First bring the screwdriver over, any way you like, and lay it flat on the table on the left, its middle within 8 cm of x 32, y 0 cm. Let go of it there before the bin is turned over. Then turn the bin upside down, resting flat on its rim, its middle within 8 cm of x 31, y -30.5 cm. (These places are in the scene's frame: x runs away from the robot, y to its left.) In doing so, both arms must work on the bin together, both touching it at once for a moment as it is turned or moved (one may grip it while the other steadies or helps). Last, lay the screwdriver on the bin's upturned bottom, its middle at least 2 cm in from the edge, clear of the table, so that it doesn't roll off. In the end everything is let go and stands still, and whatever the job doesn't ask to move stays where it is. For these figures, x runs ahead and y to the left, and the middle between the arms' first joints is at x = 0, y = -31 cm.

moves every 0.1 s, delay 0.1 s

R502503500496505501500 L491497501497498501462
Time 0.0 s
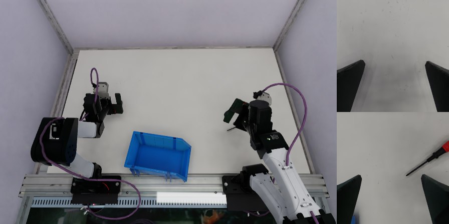C561 R562702356496558581592535479087 L426725392509540591600497492087

R504507500492509502500 L483494501494497502462
R508512500486518503500 L468485499490494503472
R511511500483525502500 L457472500489492504500
R514506502484531500500 L453464492487491504500
R517505501485535498500 L455467480483493503500
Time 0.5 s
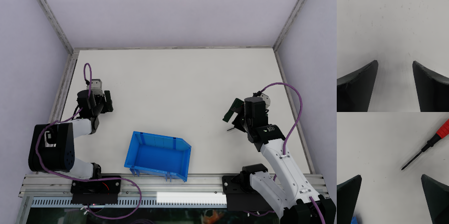C561 R563708355505571570587532462087 L416722391500548588600498501049

R522505500487538493500 L460472463479494501500
R524505499488540490500 L465474452476494500500
R526500501492540484500 L472471440476495498500
R528498503495539480500 L479468432476495497500
R528494505499535476500 L487469427478496495500
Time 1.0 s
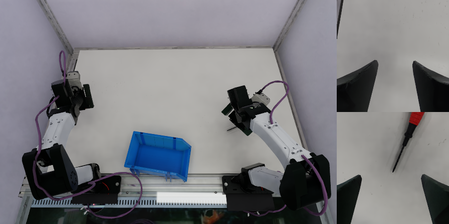C561 R567714357534582545566513426087 L399707380488563577599502515049

R528490506502532474500 L495471424478496494500
R525486506505525475500 L503480434481498494500
R522484505506519478500 L507486445484500494500
R518483501506512483500 L509494464489502495500
R514484499505507487500 L508498479493502496500
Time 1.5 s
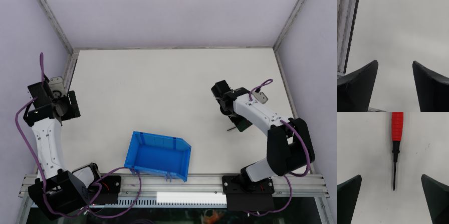C561 R571715360563573528541500409087 L395696359484576563597502522049

R511485499503503490500 L506497490497503498500
R509487499502502492500 L503494497
R508488500501501493500 L502492500
R507488500501500493500 L502492501
R506490500501500494500 L501492502
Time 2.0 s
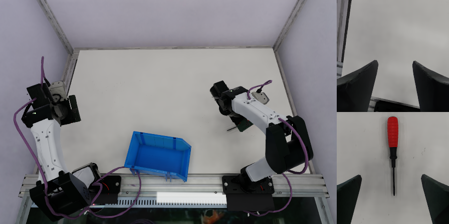C561 R573713360567569527537501407087 L396697355487580558598501521049

R505494499500500495500 L500494501
R503497499499500497500 L499496501
hold
hold
hold
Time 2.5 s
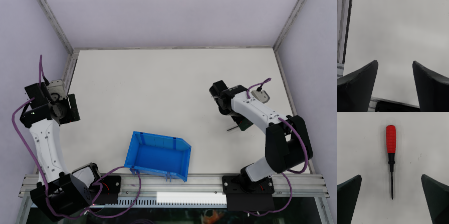C561 R575711360571565527537499407087 L396695355488579560598501520049

hold
hold
R509508504501500499460
R520514509501500498460
R532521514502500496468
R540527515502500495495
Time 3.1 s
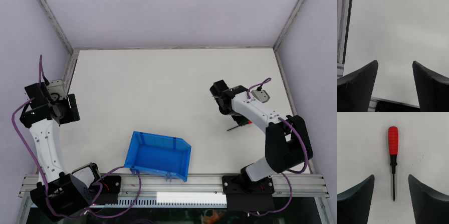C561 R577712361571564528537499407048 L396695355488579560598500520049

R538526517503498495500
R532523520504497495500
R523522520504497496500
R517524517504497497500
R511525511503497498500
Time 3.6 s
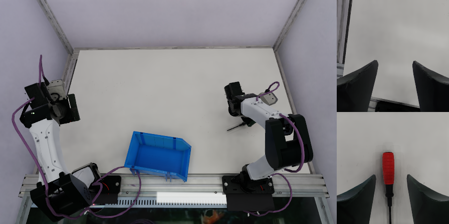C561 R589721365575560527536497407045 L396695355488579560598500520049

R508525506503498499500
R506519505503499499500
R505515505
R505512503
R505511501
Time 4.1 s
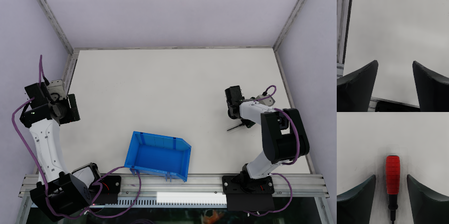C561 R590728367575559530539498408045 L396695355488579560598500520049

R505511499
R506511498
R506509497
R506507497
R506505497
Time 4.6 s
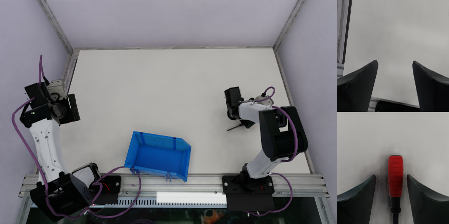C561 R590731368575559531539499408045 L396695355488579560598500520049

R506504497
R506505496
R506505496
R505504496
R502502499
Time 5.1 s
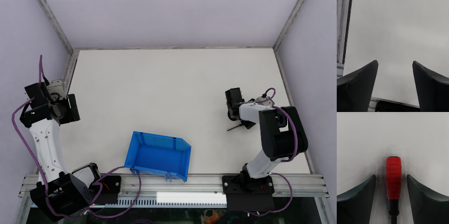C561 R591732367575559530538499408045 L396695355488579560598500520049

hold
hold
hold
hold
hold
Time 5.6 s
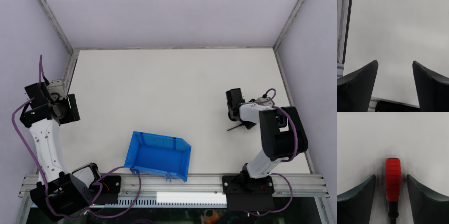C561 R591732367575558531538499408045 L396695355488579560598500520049

R500500499499500500460
R500500499499500500460
R500500499499500500469
R500500499500500500480
R500500499500500500480
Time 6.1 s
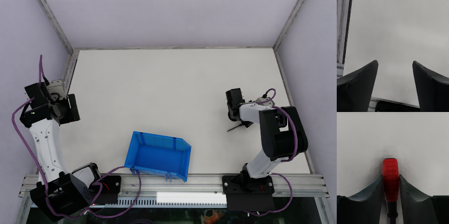C561 R591732367575558531538499408022 L396695355488579560598500520049

R500500499499500500480
R500485500
R499469500
R485456516499494502490
R470445535501487505490
R450455551500479507490
R433473555497472509490
